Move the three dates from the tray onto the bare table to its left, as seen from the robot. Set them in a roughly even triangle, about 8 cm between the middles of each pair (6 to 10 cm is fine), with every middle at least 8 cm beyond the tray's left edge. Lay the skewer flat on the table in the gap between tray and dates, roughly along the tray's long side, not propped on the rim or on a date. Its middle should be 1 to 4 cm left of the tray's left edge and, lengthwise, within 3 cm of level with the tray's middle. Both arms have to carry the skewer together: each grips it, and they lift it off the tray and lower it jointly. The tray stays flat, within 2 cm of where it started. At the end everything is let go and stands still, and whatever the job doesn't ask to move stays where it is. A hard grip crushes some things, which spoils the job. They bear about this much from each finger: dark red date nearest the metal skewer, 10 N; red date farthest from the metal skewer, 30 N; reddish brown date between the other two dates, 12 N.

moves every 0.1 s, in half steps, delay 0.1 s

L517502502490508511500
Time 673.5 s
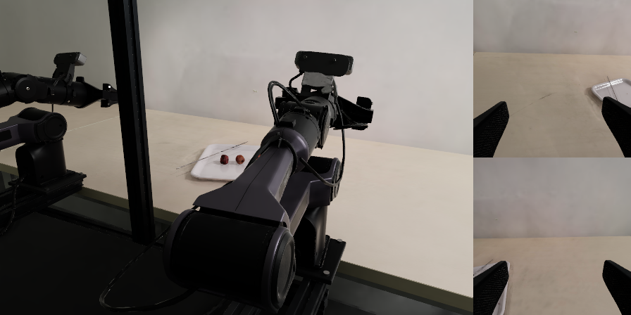C519 R544535431537509592592507462100 L419546497552525582586491449100

L536502503481516521500
L549500508476524527495
L559496512476528527495
L564498515476530527495
L568500516478532526495
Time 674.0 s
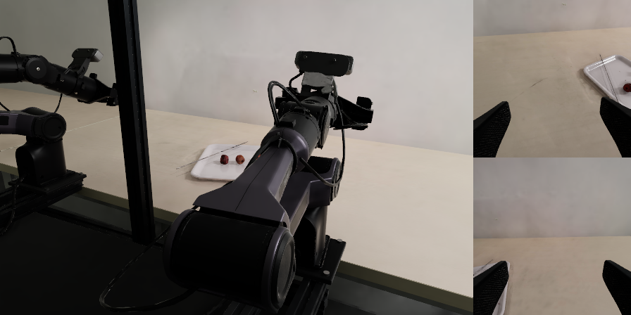C519 R544535431537509592592507462100 L427548499555548568579497439095

L575504518477534524495
L579508518477536522495
L582512515478536520495
L583516510480534519495
L584520506484532518495
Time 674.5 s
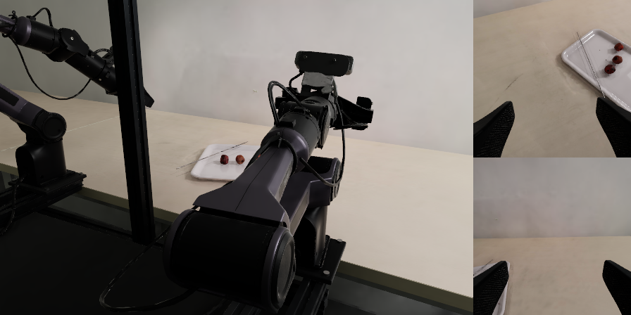C519 R544535431537509592592507462100 L444550502559568544561499421085

L583520504486530518495
L582522500488528519495
L582524498490528519495
L581528496490526519495
L581524494492524518495
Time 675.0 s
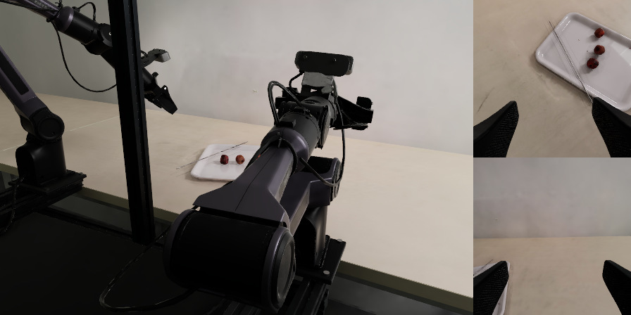C519 R544535431537509592592507462100 L459555503556578528546499411077

L581524492494522518495
L580526490496520517495
L578528491496520517495
L580528490496520516500
L578528491496520516495
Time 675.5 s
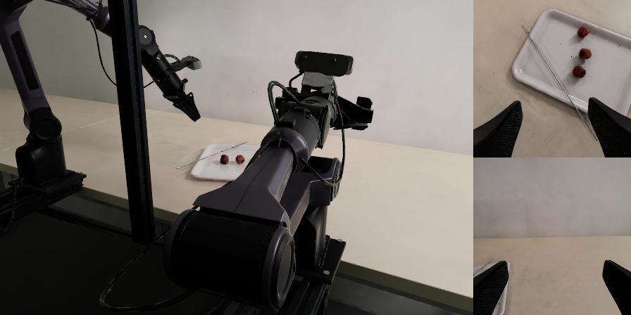C519 R544535431537509592592507462100 L477561502550585517531501405068

L578528491496518516495
L578528491496518517495
L579528493496518517500
L577530493496520517495
L575532496496520517495
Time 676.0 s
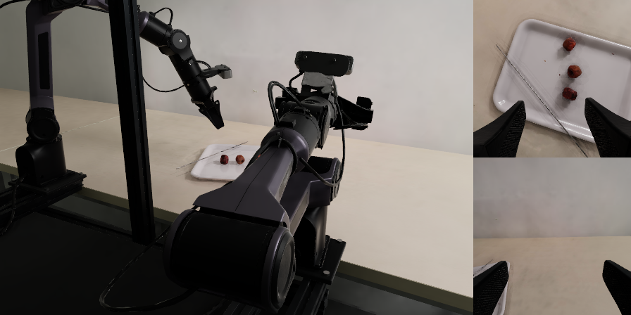C519 R544535431537509592592507462100 L494566501542590509518501402060

L575532496496520517495
L575532496496522517495
L549524496497516513495
L542522494497516513495
L542520494497516511495
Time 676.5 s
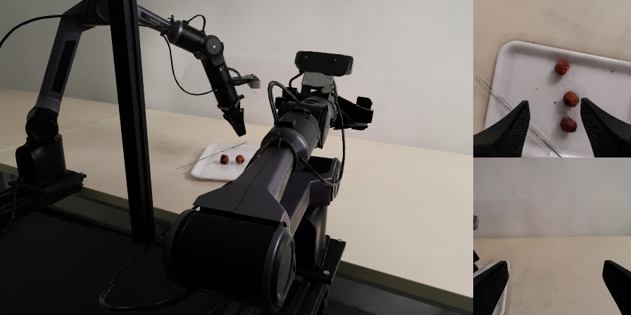C519 R544535431537509592592507462100 L505571501535594502509499400052

L544520493499516511495
L529516493498512509495
L525516492500510508500
L523514492501508506500
L522512490501508506500
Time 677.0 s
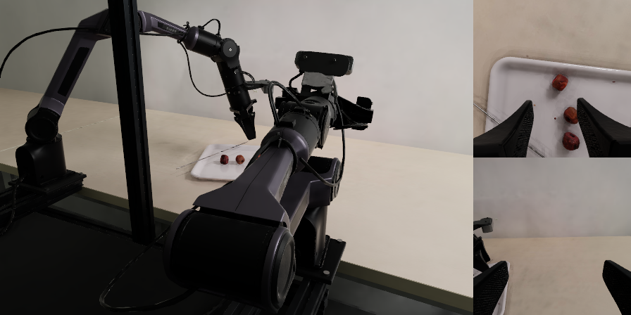C519 R544535431537509592592507462100 L513574501531595499501499400046

L520512491501506506500
L518512491501506506500
L516512492501506506500
L516512492500504506500
L515510492499504504500
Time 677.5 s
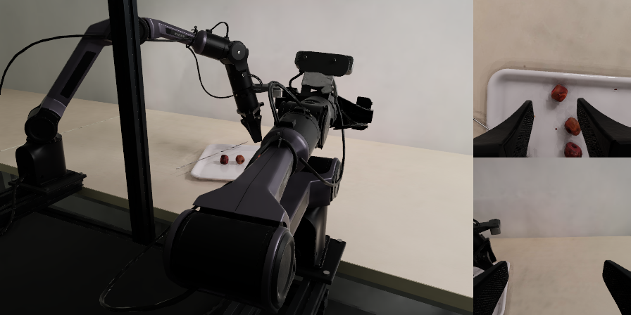C519 R544535431537509592592507462100 L517575501529596499498500400046

L509508494
L505506495
L502506493
L502504493
L502504493
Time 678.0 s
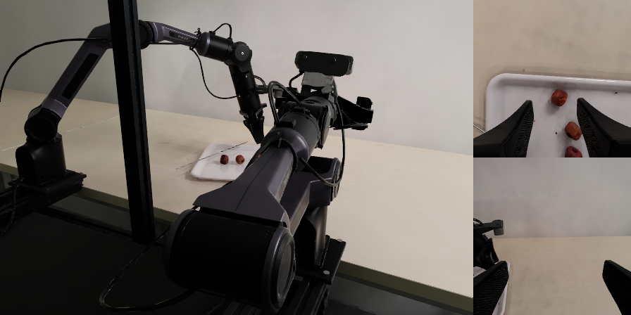C519 R544535431537509592592507462100 L517575500528596499497500400046

L502504493
L501504496
L500504498
hold
hold
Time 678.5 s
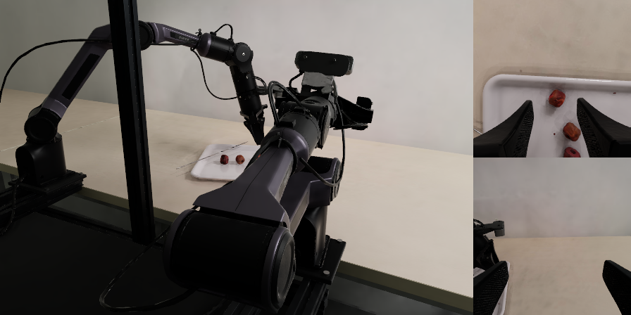C519 R544535431537509592592507462100 L517576500528596499497499400046

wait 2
L493522496500500500495
L484544494502500501495
L490562494502500500495
L501562496501500498495
L512550499
L512544499
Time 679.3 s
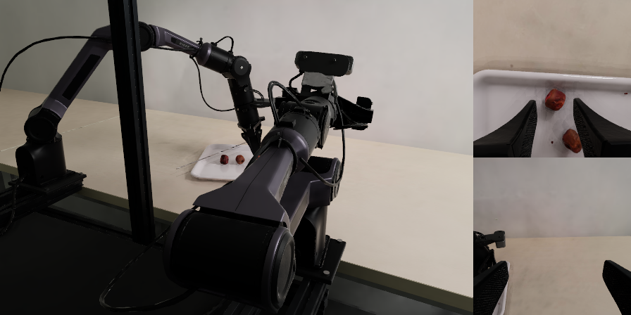C519 R544535431537509592592507462100 L516586499527596500497500400037

L508528498500500500495
L503514497500500500495
L503504497500500498495
L504500499500502498495
L504498501501500498495
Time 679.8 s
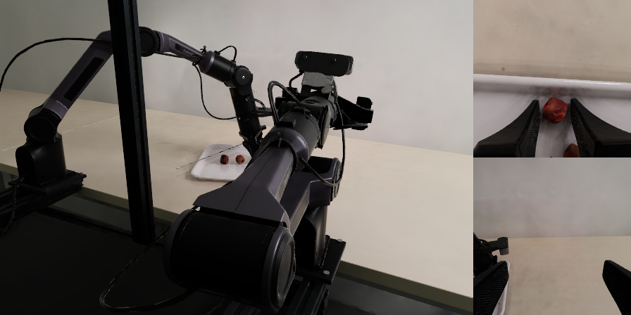C519 R544535431537509592592507462100 L516590499526597499497500400030

L504498501501500498495
L504500501500500498495
L502500500500500498495
L500500500500500498495
hold
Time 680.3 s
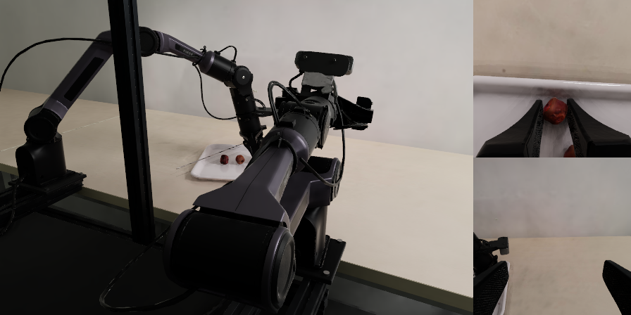C519 R544535431537509592592507462100 L517590499527596500497501400024

hold
L496486499498500500508
L496470499
L496444501
L498420500
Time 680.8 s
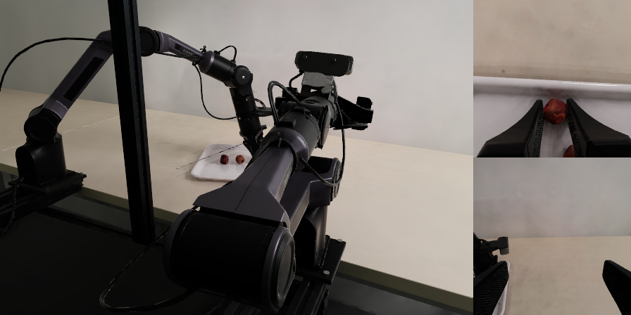C519 R544535431537509592592507462100 L517587498526597499496500400024

L501432504
L501456504
L499478504
L497488505
L499488504
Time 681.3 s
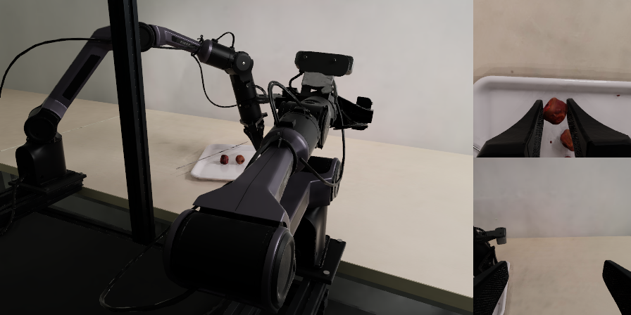C519 R544535431537509592592507462100 L517581498527596498496499400024

L499486504
L499488504
L499492504
L501494504
L500496502
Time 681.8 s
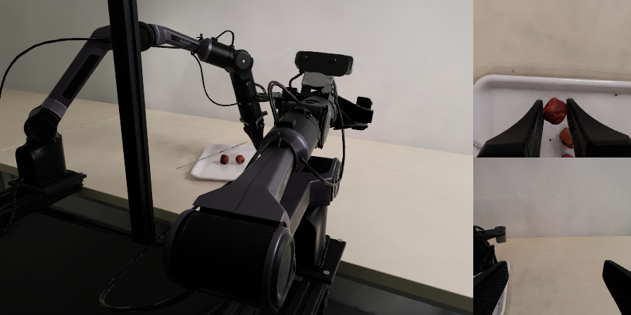C519 R544535431537509592592507462100 L517580498527596498496499400024

hold
hold
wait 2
L474502502500496502500
L448502505500492500500
L430504507500488500500
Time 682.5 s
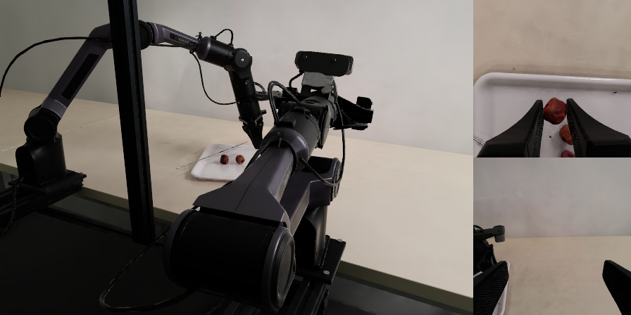C519 R544535431537509592592507462100 L514579498526596499497500400024

L427504512502486500500
L427504512501484498500
L428506510500484498500
L426506510500484498500
L426506510500482498500
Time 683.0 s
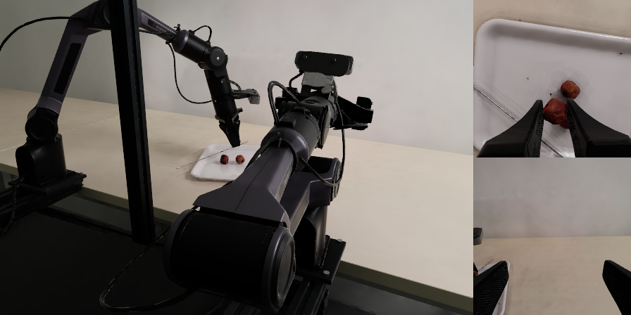C519 R544535431537509592592507462100 L497578500526596502508500400024

L426506508500482498500
L427506506500480498500
L427506506500480498500
L425506506500480500500
L426506508500480500500
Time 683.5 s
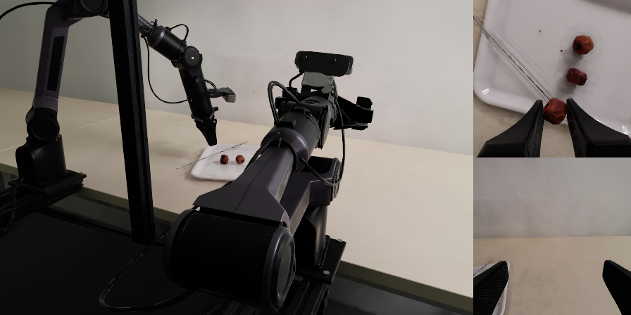C519 R544535431537509592592507462100 L482578501526596506521500402024

L424506509500480500500
L424508509500480500500
L424508509500480500500
L424508509500480500500
L424506509500482500500
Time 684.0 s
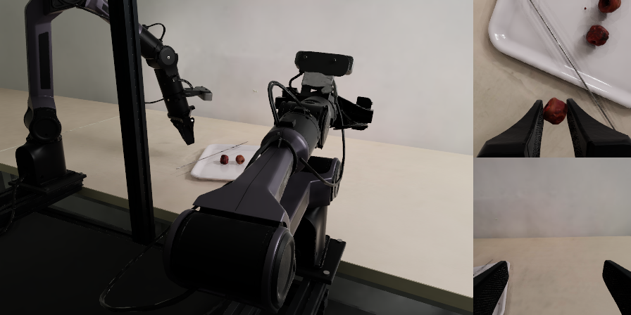C519 R544535431537509592592507462100 L464578503525596510536500407024

L423508507500482500500
L423508507502484500500
L423510507500486500500
L423510507500488500500
L425516504500488500500
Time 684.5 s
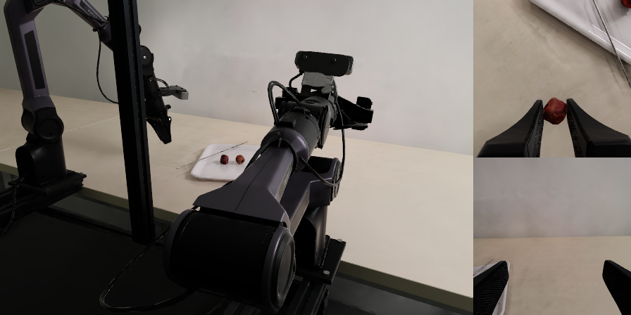C519 R544535431537509592592507462100 L447578505523596513547501412024

L427522504500490498500
L452518499500494498500
L463524499
L467528500
L463532501
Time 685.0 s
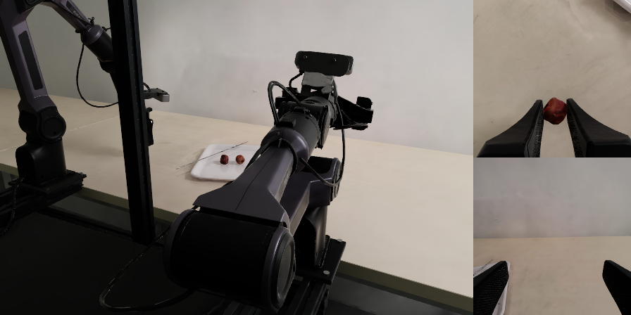C519 R544535431537509592592507462100 L438581506523596514550501413024

L475524500
L485528498
L491530496
L493534496
L492534494
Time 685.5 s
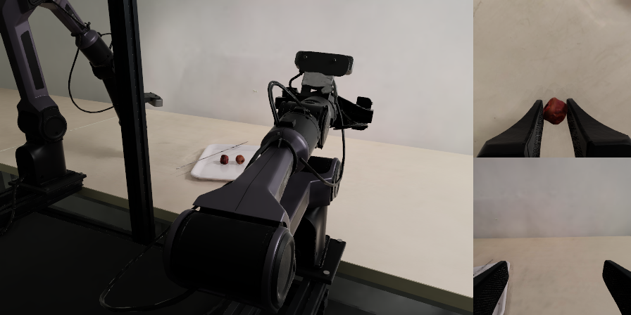C519 R544535431537509592592507462100 L435584507525596515549501413024

L492534494
L490532494
L490532494
L490528494
L492522492
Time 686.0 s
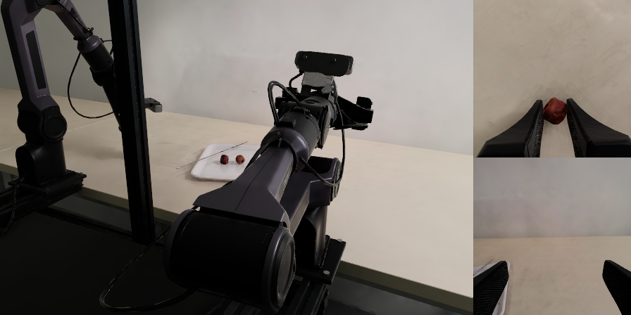C519 R544535431537509592592507462100 L435588507525596515549501413024

L494518491
L494516491
L494516491
L494516491
L494512493
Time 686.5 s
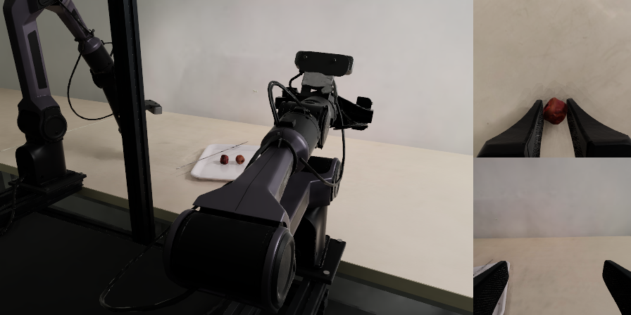C519 R544535431537509592592507462100 L434589507524596515550501413024

L497508495
L498504499
hold
hold
hold
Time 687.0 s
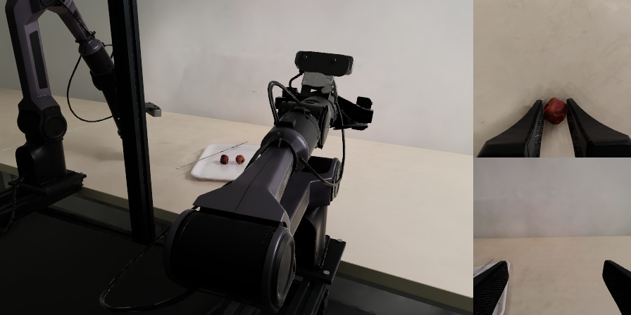C519 R544535431537509592592507462100 L434590506524596514550500413024

L500500500500500500514
L500500500500500500513
L500500500500500500507
hold
hold
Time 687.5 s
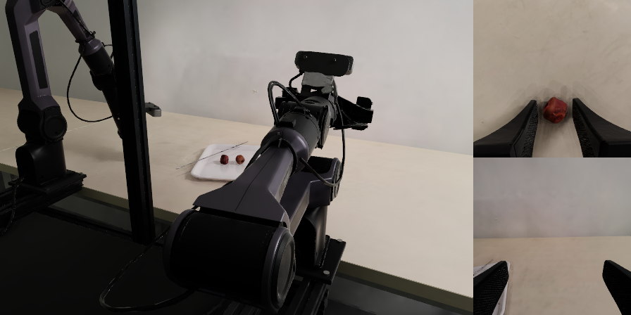C519 R544535431537509592592507462100 L434590506524596514550500413036

hold
L501476498
L503450495
L520438491
L535434491500504502500
L555446488500508502509
L565456488500508502509
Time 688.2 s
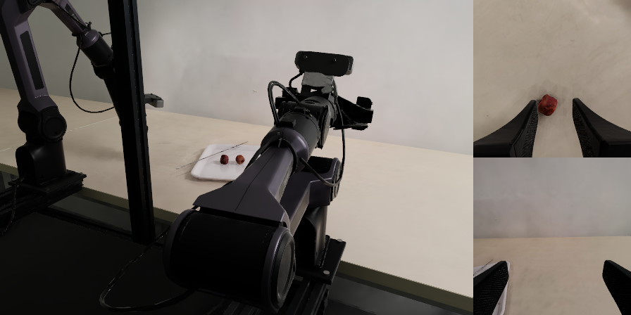C519 R544535431537509592592507462100 L438582504523596513549500413041

L573468488500508502500
L575478487500508502500
L575488486500510502500
L575492486500510502500
L575492486501510504500
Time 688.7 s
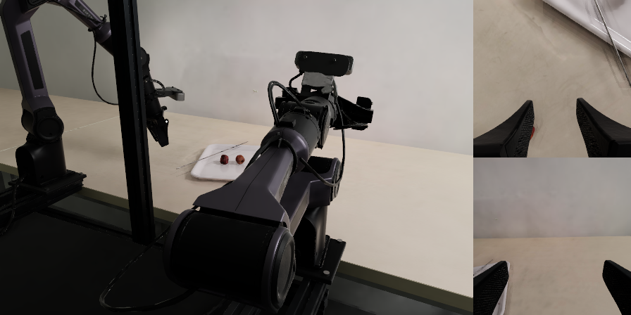C519 R544535431537509592592507462100 L453578501523597511543500410045

L575492487499510504500
L575492487499512504500
L575492487501512504500
L575492486500512502500
L575492486500510502500
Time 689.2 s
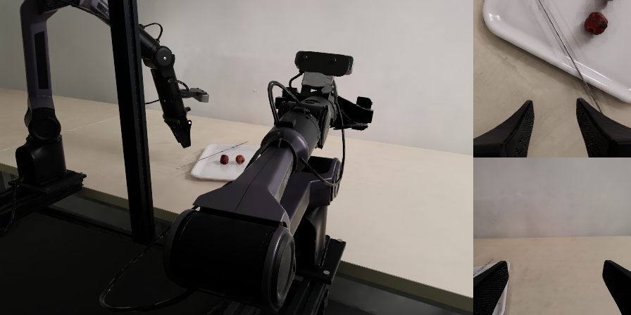C519 R544535431537509592592507462100 L469578499522597508536500407045

L575494486501510504500
L575494486501510504500
L551494491500508502500
L545494491500506502500
L543496491
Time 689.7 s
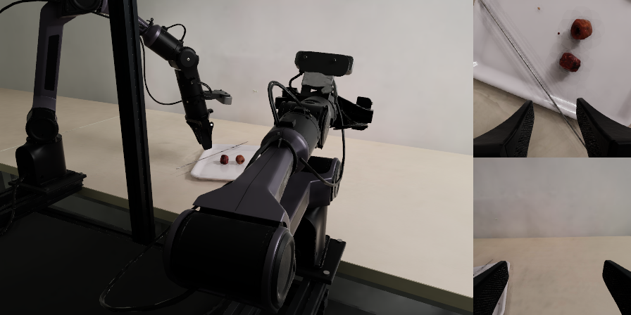C519 R544535431537509592592507462100 L482579496521598506531499405045

L545496491502506501500
L533496494
L526500496
L522504497
L520504497502504501500
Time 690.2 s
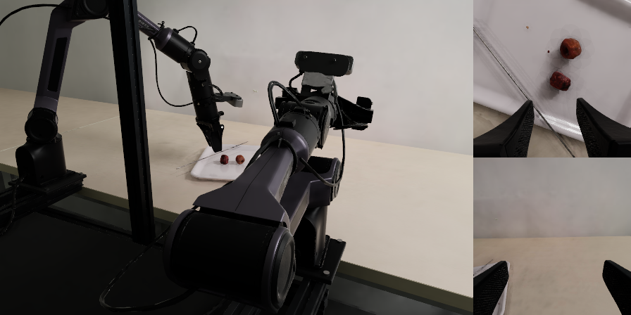C519 R544535431537509592592507462100 L487580495520598505529499404045

L520504499
L520502499
L520502497
L520500497502504500500
L518496500
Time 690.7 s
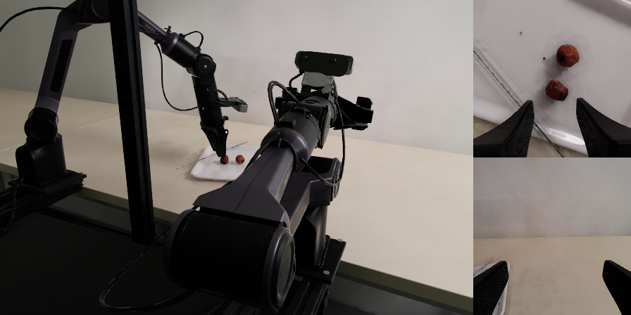C519 R544535431537509592592507462100 L490583495519598505528499404045

L515492500
L508490500
L508490498
L506492499
L506492499
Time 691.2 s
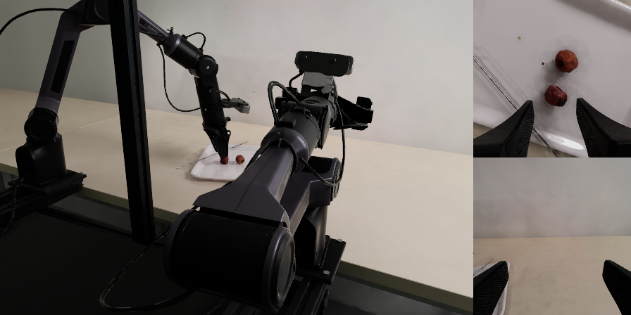C519 R544535431537509592592507462100 L491583495519598505527500404045

L502494500
L500496502
hold
hold
L504516501500500498493
L506534500501500498493
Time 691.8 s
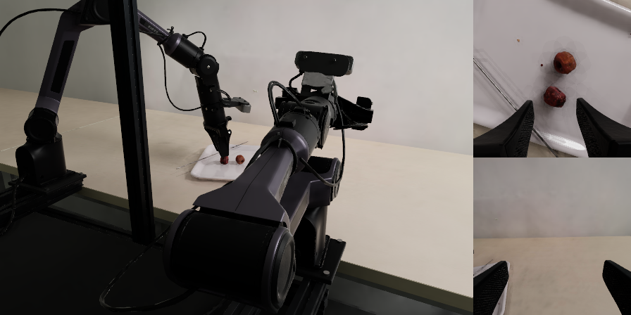C519 R544535431537509592592507462100 L492583495519598506527500404042

L509542502
L506544500
L500532500498500500484
L498520499498498500484
L496514499500498500492
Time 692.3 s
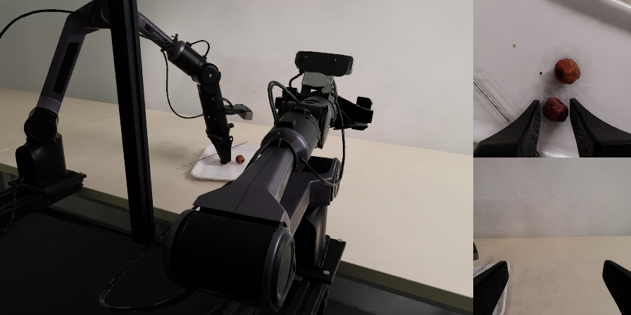C519 R544535431537509592592507462100 L493588495520598506526501404024

L496512499
L496512499
L496510499
L496494499
L498478499
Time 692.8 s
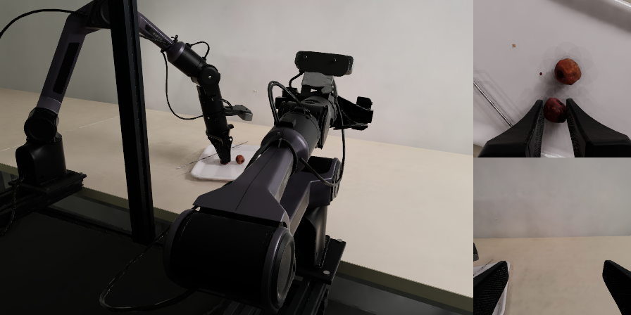C519 R544535431537509592592507462100 L493588495521598507527501404023

L498452499
L498426499
L504434501
L505454503
L505474503
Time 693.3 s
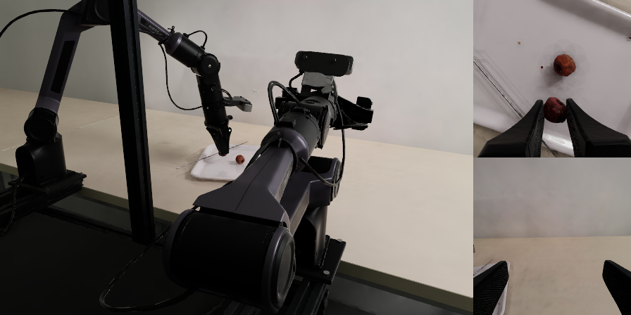C519 R544535431537509592592507462100 L493581495519598506527500404023

L504482501
L504482501
L504482501
L504484501
L504490501
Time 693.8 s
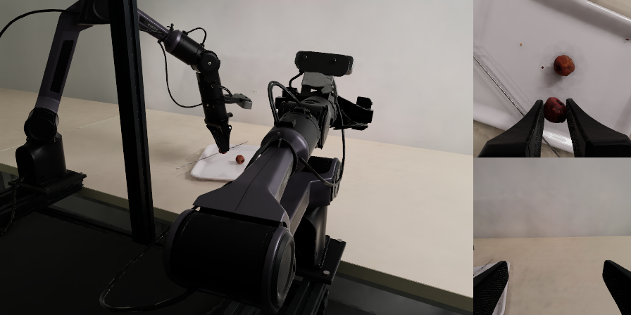C519 R544535431537509592592507462100 L493580495520598506527500404023

L502496501
hold
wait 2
L476500510
L454500522
L434502531499498502500
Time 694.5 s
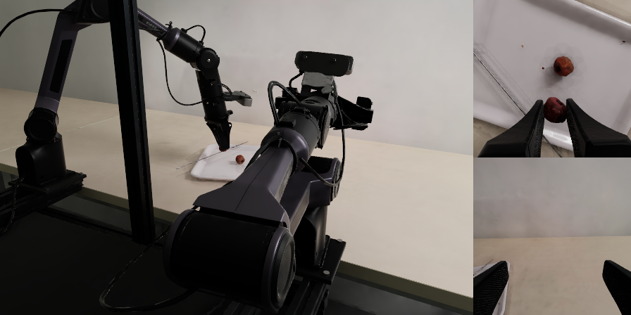C519 R544535431537509592592507462100 L491578495520598506527501404023

L427506537
L426506535
L428506532500496498500
L430506532
L430506534500496498500
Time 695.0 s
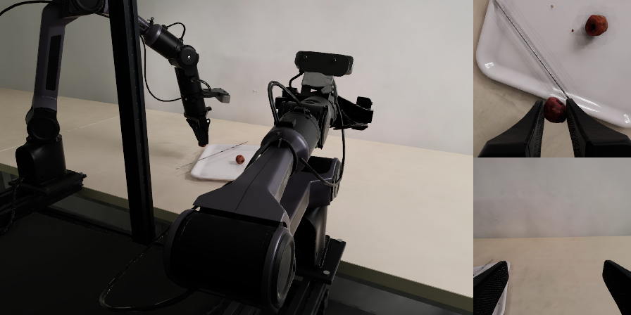C519 R544535431537509592592507462100 L475578503519598507528501404023

L430506534498496500500
L428508532
L427514531498496500500
L429520530
L453518520
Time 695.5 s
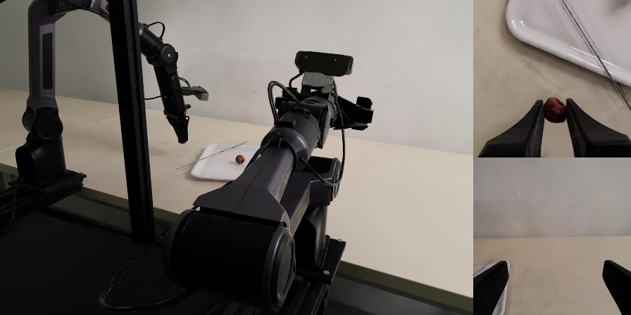C519 R544535431537509592592507462100 L461579510518598507531501405023

L463524515500498498500
L464528513
L464532513
L474524511
L485526506
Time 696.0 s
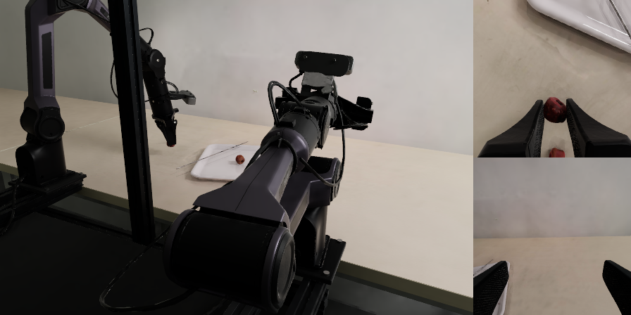C519 R544535431537509592592507462100 L454582514519598508531501405023

L490530500
L489534499
L489538497
L489536497
L489534497
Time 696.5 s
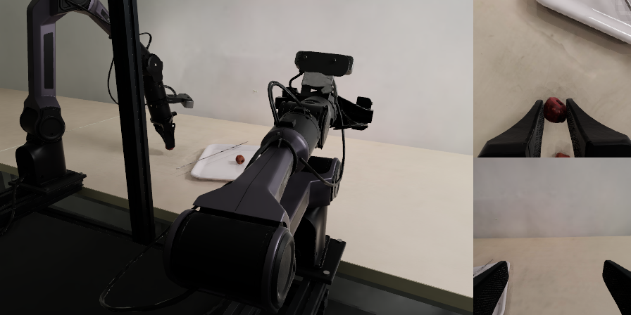C519 R544535431537509592592507462100 L454585514520598508530502405023

L489534497
L489532497
L489526497
L491522496496496501500
L491518496496496501500
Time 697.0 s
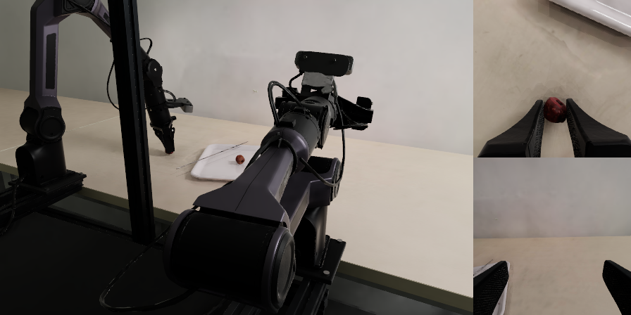C519 R544535431537509592592507462100 L453588514520598508530502405023

L491518496497496503500
L490518494
L490518494
L493514496
L495508497
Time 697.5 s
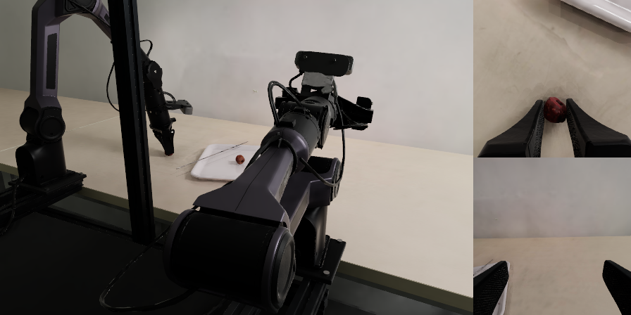C519 R544535431537509592592507462100 L453589514520598508531501405023

L496504499
L498502499
hold
hold
hold
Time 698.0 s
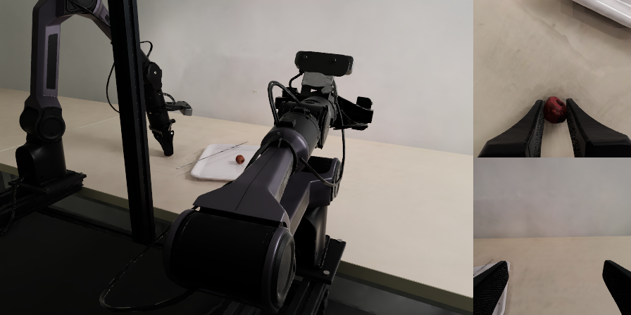C519 R544535431537509592592507462100 L452590514519598508532501405023

L500500498500500500516
L500500500500500500516
L500500500500500500509
hold
hold
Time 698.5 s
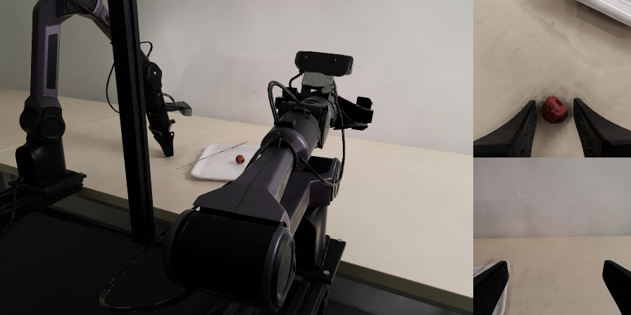C519 R544535431537509592592507462100 L452590514519598507532501405039

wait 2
L502474500
L503450497
L520436491500508500500
L536430487501514498500
L555442480501522498506
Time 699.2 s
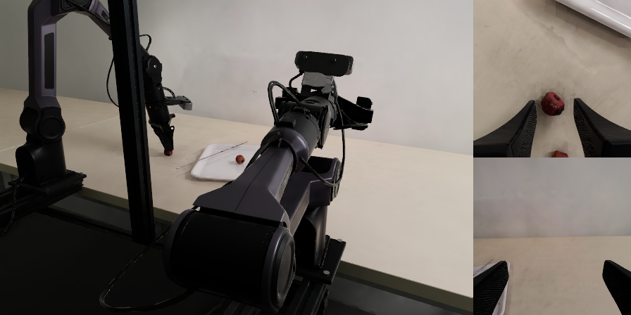C519 R544535431537509592592507462100 L454583513519598506531500405039

L566454475501524498506
L574468473502528500500
L574478473502530500500
L573490471502532500500
L573494471500534502500
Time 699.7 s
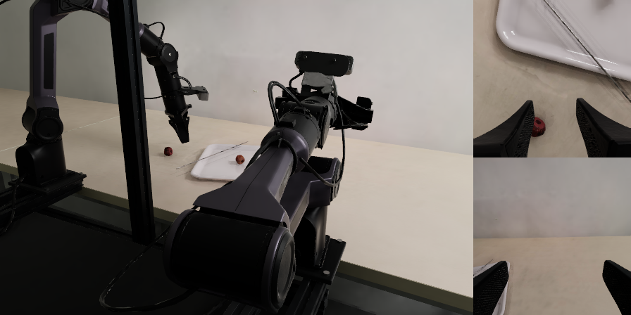C519 R544535431537509592592507462100 L468578508521598503514500401044

L573494471500536502500
L573492471502536500500
L573492469502536500500
L575494469502536500500
L575494469500536500500
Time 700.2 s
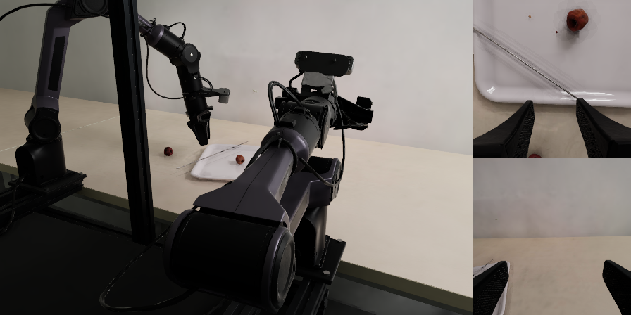C519 R544535431537509592592507462100 L485578502521598498488501401044

L573494469500534500500
L548494478500524500500
L544496477500520500500
L542498479500518500500
L544498479500518500500
